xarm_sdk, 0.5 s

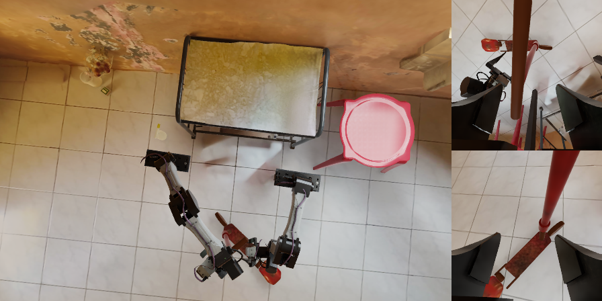R -420 -125 -243, -18 93 -33, 98 15 -12, 87. L -385 -8 51, -41 17 -90, 60 79 -12, 87. Camera -4 5 1546, 6 3 -100, 15 -99 -2
right.set_servo_cartesian([-419.9, -125.0, -243.4, -160.5, -69.4, 80.4])
right.set_gripper_position(850)
left.set_servo_cartesian([-384.6, -7.6, 50.7, -172.5, -25.2, 139.7])
left.set_gripper_position(850)

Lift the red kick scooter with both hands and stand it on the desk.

right.set_servo_cartesian([-404.7, -106.4, -256.7, -156.3, -73.9, 73.4])
left.set_servo_cartesian([-410.4, -1.2, 34.9, -170.5, -26.2, 133.4])
